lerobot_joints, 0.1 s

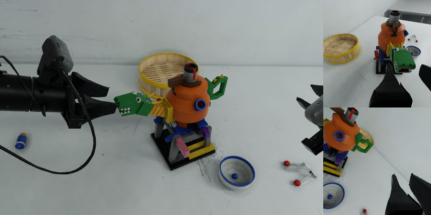R joints 9 54 -32 -56 -1 15, 317 -240 267, 94 18 -31, 34 -70 63, 26. L joints 2 89 -57 -78 58 109, 357 123 224, 40 -81 -42, -90 -44 -2, 50. Camera 14 19 515, 74 -1 -67, 0 -100 1
{"right_j1.pos": 9.2, "right_j2.pos": 53.6, "right_j3.pos": -32.3, "right_j4.pos": -56.4, "right_j5.pos": -0.6, "right_j6.pos": 15.5, "right_grip.pos": 26, "left_j1.pos": 1.8, "left_j2.pos": 88.5, "left_j3.pos": -56.7, "left_j4.pos": -77.6, "left_j5.pos": 57.7, "left_j6.pos": 109.5, "left_grip.pos": 50}

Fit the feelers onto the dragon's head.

{"right_j1.pos": 15.5, "right_j2.pos": 59.7, "right_j3.pos": -34.4, "right_j4.pos": -70.7, "right_j5.pos": 15.2, "right_j6.pos": 37.0, "right_grip.pos": 26, "left_j1.pos": 4.3, "left_j2.pos": 82.3, "left_j3.pos": -56.1, "left_j4.pos": -67.1, "left_j5.pos": 59.9, "left_j6.pos": 100.8, "left_grip.pos": 50}
